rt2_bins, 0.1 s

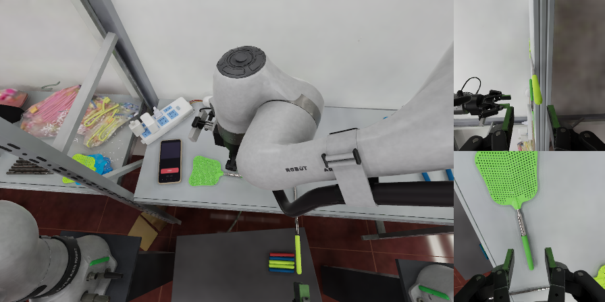R 301 69 110, 0 0 -100, 98 -21 0, 45. L -11 -114 17, 100 2 -1, -1 -1 -100, 46. Camera 62 65 659, 43 6 -90, 8 -100 -3

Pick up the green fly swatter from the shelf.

0 127 130 128 128 127 131 128 128 128 128 128 128 128 127
